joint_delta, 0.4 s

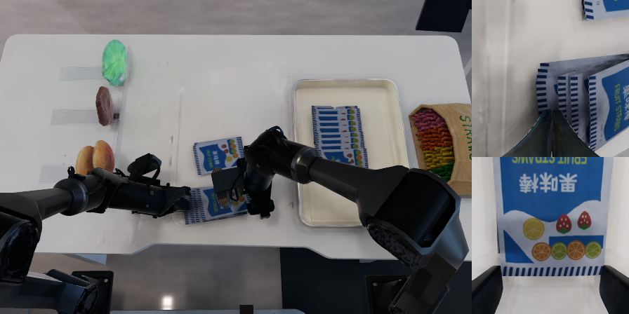R joints 49 111 -67 6 49 -57, 217 -20 26, -5 10 -99, 97 22 -2, 72. L joints -18 92 -23 -78 32 46, 190 127 19, 9 -57 -81, 11 -81 58, 0. Camera -25 -1 857, 36 2 -93, 1 -100 -1

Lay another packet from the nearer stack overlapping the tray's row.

R446408537481545486494 L496505498519494483500
